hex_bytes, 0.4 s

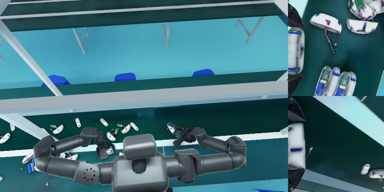R 187 1312 511, -53 69 50, -45 -73 51, 96. L -315 1312 301, 6 98 -20, -94 -1 -34, 96. Camera 1388, -2 84 54, 100 2 0

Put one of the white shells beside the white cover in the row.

AC697A9C282D76D3103FB889B26941757869B1340A
